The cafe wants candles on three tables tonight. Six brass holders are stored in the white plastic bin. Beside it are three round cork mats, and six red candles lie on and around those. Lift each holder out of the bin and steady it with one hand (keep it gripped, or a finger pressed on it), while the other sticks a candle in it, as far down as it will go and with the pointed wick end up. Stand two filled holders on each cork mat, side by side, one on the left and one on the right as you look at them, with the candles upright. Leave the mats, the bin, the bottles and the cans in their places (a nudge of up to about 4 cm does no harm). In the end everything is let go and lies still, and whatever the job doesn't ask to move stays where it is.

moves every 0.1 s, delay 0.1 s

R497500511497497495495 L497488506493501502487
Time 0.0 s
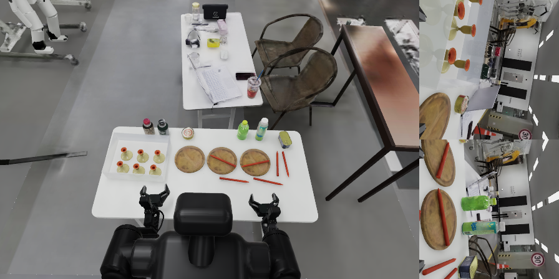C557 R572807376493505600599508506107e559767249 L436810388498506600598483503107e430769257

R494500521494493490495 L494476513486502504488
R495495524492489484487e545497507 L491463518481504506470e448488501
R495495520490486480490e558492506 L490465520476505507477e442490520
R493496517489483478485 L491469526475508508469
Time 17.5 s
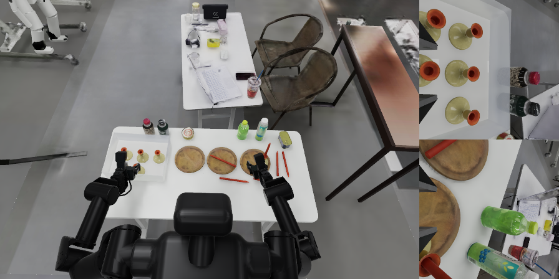C557 R562812420480558579591481538042e591760296 L405800406503565576600499497055e389753283

R457491507489479487500
R457490508490479488495
R459491508489479487500
R463492507489480487500
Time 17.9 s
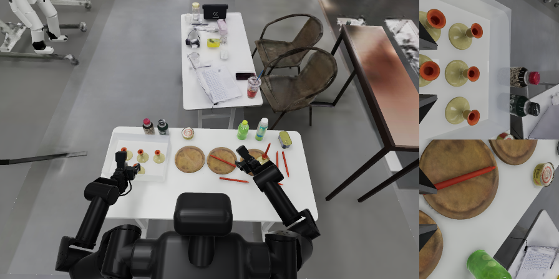C557 R546811420471573561574477563037e591754310 L405800406503565576600499497055e389753283

R464490508490480487500
R468493506490481488500
R471493507491483490500
R485495506496491494500
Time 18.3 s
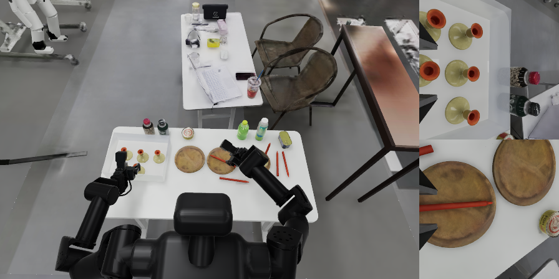C557 R531810421470588537546480586036e585744327 L405800406503565576600499497055e389753283

R496495505500498498500
R502499501
R502500500
hold
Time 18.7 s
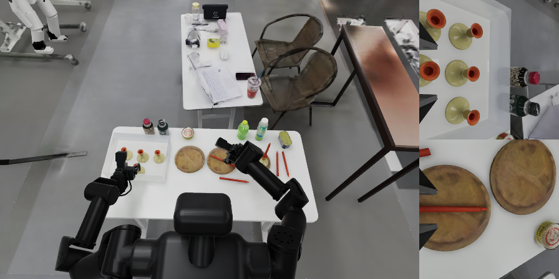C557 R529808422470588536544479587036e582742332 L405800406503565576600499497055e389753283

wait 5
R495512505500500500494 L500508507
R490525510500500500494 L500516513
R487530509500500500492 L501517514500500500494
R488527508500500499494 L501513512500500500494
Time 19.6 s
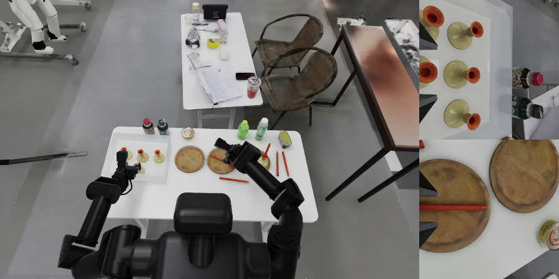C557 R528814425471588537545479587031e578742333 L404804409502565576600500497054e390754286

R490525508500500499493 L501513511501499500493
R489524508500500500495 L501515510
R491520507 L502517506
R493517506 L501516504
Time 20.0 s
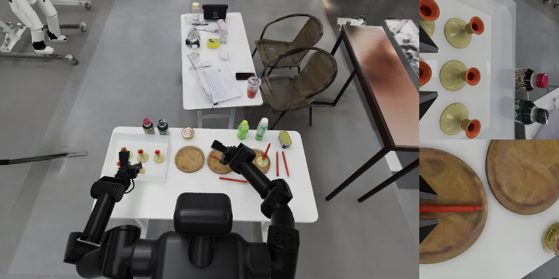C557 R524825429471588537545478587024e567743335 L404811414502564577600500498047e393756289

R494513506 L501514502
R496511504 L501512500
R497505502500499499477 L501507500499500499472
R499502500500499499477 L501503500499500499472
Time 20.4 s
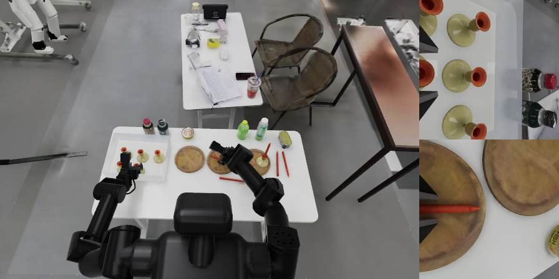C557 R522829431471588537545478587019e561742337 L404815414502564577600500498043e395757290

R499501499500500500487 L501499501500500500481
R499501499500500500490 L501499500500500500487
R499501499500500500490 L501500500500500500487
R499501499500500500490 L501499500501500500487
R499501499 L500500500
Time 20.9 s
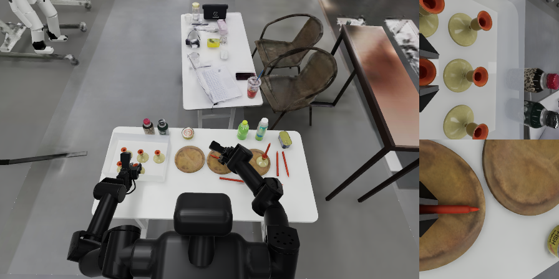C557 R522829431472588537545478587012e560742337 L405815414502564577600499498033e395757291

hold
hold
hold
R499486499501499505490 L500480500
R498472498503498511490 L500459500
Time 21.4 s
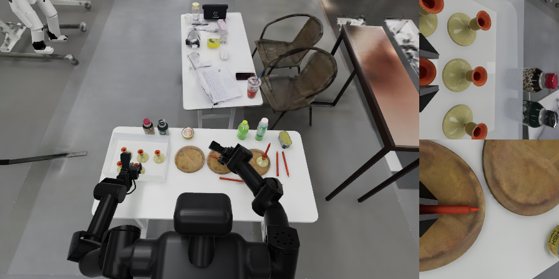C557 R522828431470588537545478587011e562743336 L405815414502565576600499498033e394756290

R499461495505497516490 L499437503501511500490
R496459489506497519490 L499431502501521500490
R492457485507497522490 L510440502502524502490
R490458482508497523490 L528454500502525502490
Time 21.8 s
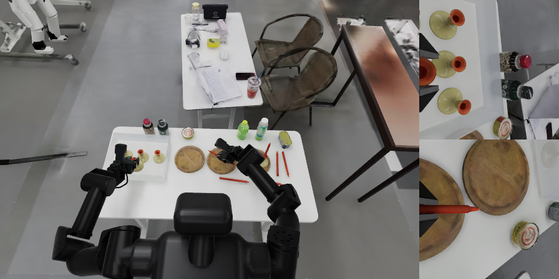C557 R518810427446573542546483587011e579747328 L408790414521564574597498474033e384747292

R490459479508497522490 L549480495501526501490
R490460478507497522490 L557495494501525502490
R490460478507496523490 L564504492500526501490
R490460478507496523490 L565503493501527500490
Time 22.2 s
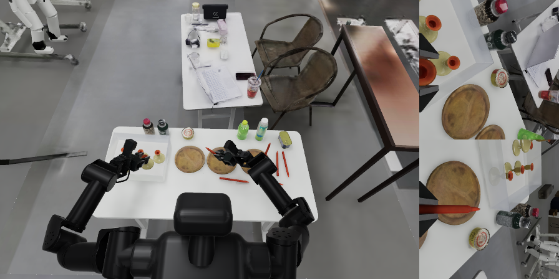C557 R513792419424546546546488588011e588752316 L431787410546565561580499440033e381741298

R490461478507497522490 L564502495501526500490
R489460478507497522490 L565503494500526500490
R489461477506497522490 L565501495501526499490
R489460478507497523490 L565501495501526499490
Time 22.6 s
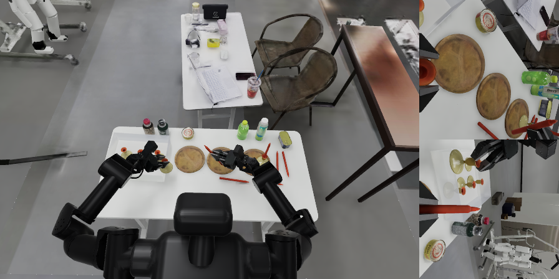C557 R509778411413518545545493589011e590756308 L453789406563565542556499417033e385742306

R487460478507496523490 L565502495501525500490
R488460478507496523490 L565501495501526500490
R486469483507497522490 L561501495501526499490
R483478487506497522490 L555501497501526499490
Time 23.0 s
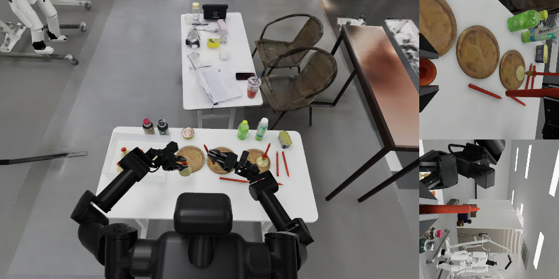C557 R503759402410480539541497591011e582762303 L482791402576564512517499401033e398744321

R480494493505497520490 L543501498501519500490
R479504498505498517490 L535499500501511500490
R481510504502499510490 L519499500500505500490
R484509506501500503490 L507499500
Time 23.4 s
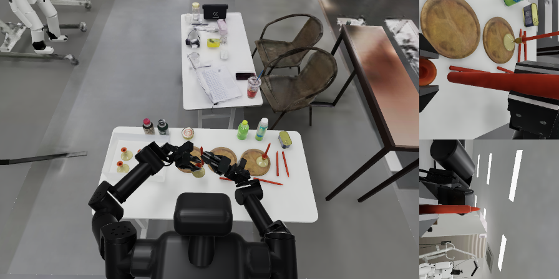C557 R494760399416458534538500593011e569766304 L496792400577564498498499400033e407745329

R493504505
R497500502e502497506
R500498501e505498504
hold
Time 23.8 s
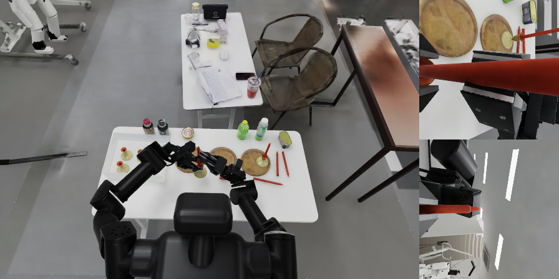C557 R493761400416458534538500593011e565766307 L496792400577564497498499400033e408745330

hold
hold
hold
hold
hold
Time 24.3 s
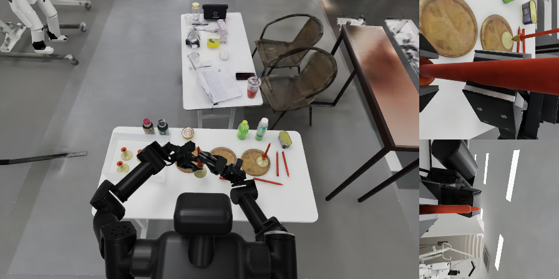C557 R493761401416458534538500592011e565766307 L496792401577564498498499400033e408744330

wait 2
R502504498
R504509497
R503511498
R500510500
R499508500e501497506
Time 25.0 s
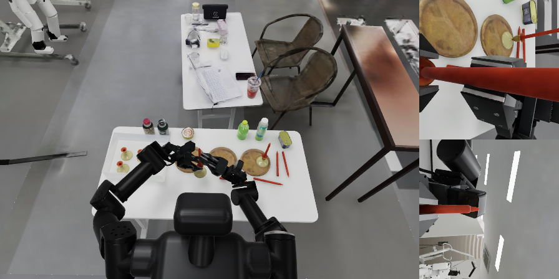C557 R494764400416458534538499593011e565766308 L496792401577564498498499400033e408744330

R500507501e502496508
R499510500500503499490
R499509500499507500490
R498510498499508501490
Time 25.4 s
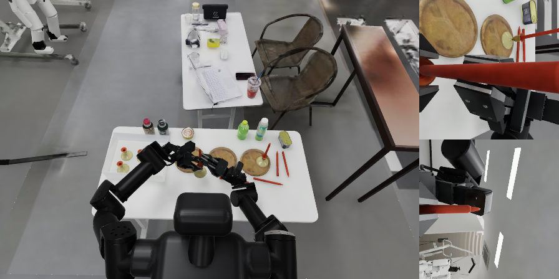C557 R494767401418458539543500590011e564765308 L496792401577564498498499400033e408744330

R498510497500508501490
R498511498499508500490e499501497
R499512499499507500490e502500499
R499514498499503499490 L502499500
